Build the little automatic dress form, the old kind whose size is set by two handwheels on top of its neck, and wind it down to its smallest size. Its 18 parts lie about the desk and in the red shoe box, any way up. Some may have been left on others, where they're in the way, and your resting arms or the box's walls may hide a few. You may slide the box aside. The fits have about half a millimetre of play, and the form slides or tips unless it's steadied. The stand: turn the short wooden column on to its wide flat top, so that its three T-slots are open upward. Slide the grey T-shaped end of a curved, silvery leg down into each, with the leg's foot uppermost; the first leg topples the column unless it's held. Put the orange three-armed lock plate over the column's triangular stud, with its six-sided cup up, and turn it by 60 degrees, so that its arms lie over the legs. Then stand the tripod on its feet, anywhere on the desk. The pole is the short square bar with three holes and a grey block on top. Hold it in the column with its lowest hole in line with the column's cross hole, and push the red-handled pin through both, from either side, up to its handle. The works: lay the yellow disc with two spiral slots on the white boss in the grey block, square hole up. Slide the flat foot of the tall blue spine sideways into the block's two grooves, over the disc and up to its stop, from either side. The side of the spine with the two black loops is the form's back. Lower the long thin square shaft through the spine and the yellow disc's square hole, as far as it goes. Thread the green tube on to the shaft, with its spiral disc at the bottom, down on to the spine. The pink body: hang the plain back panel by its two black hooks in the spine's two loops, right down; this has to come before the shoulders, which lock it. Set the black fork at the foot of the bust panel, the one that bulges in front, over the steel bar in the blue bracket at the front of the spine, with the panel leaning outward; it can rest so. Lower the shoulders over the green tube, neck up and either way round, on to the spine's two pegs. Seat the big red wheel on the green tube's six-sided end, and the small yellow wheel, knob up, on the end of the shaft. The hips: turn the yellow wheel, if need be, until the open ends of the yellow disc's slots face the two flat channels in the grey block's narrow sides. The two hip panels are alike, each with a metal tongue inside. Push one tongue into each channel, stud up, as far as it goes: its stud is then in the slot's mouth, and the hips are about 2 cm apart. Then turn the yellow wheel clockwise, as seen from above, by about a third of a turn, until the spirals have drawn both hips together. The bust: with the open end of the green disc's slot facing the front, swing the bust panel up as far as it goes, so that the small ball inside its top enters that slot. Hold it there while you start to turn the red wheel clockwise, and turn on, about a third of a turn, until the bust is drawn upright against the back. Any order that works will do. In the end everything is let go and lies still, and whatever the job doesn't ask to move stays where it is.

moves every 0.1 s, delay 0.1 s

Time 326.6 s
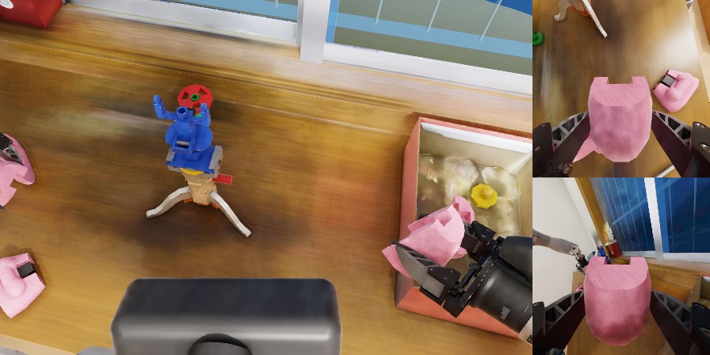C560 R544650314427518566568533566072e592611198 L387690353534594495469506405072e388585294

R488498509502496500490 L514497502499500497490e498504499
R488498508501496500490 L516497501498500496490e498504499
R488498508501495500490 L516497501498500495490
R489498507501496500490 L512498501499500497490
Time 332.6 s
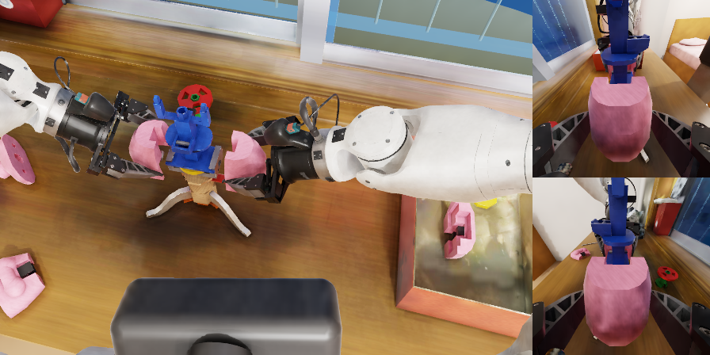C560 R485674355416549522524498597072e590595303 L456676360585550484479503402072e397597306

R494500501
R495501502
R496502501
R496502501
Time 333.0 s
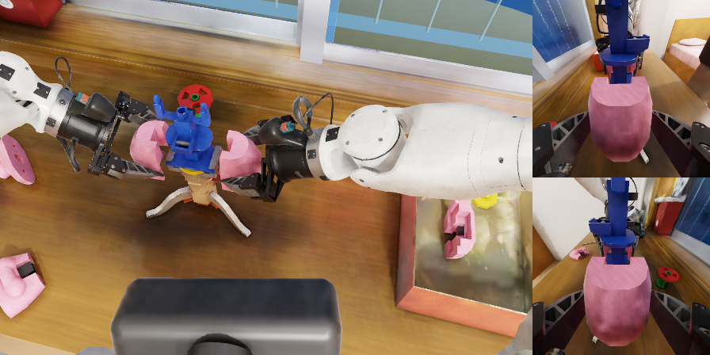C560 R483675355416550522524498597072e588595304 L457676360585550483479503402072e397597306

R495501501500499500490
R495501501
R495501501
R496501500
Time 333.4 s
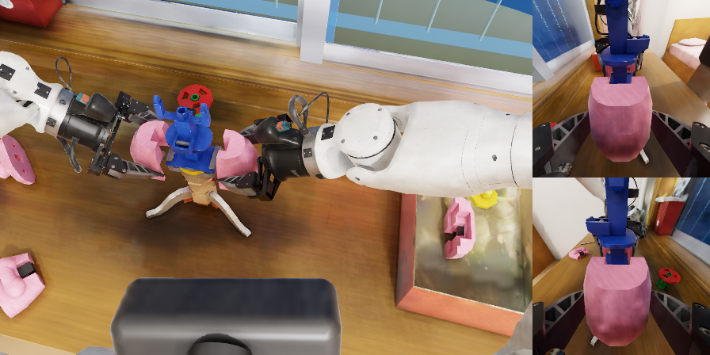C560 R482675356416550521523498597072e587595305 L457676360585550483479503402072e397597306

R498500499
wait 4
R498500500
R496500500
R495500501
